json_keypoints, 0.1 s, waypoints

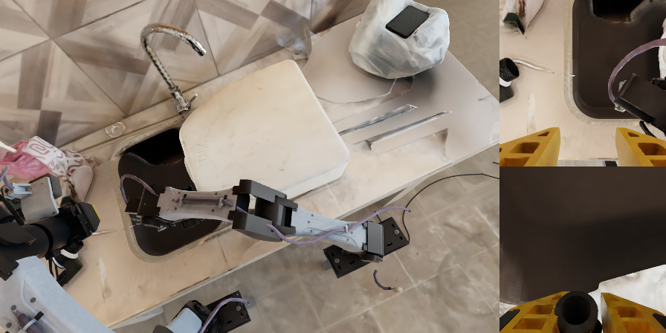R 297 133 35, 24 -29 -93, 96 -5 26, 20. L 274 324 317, 46 0 -89, 1 -100 1, 36. Camera 5 -7 845, 38 -4 -92, -40 -91 -13
{"right": {"points": [268.5, 167.9, 146.5, 277.8, 134.0, 30.0, 316.5, 132.1, 40.5]}, "left": {"points": [219.0, 324.1, 423.3, 274.2, 295.7, 316.8, 273.8, 351.8, 316.4]}}

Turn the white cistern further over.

{"right": {"points": [266.3, 167.4, 144.8, 258.7, 135.0, 24.2, 327.0, 132.3, 41.2]}, "left": {"points": [218.6, 323.4, 423.6, 273.9, 294.9, 317.2, 273.7, 351.4, 316.9]}}
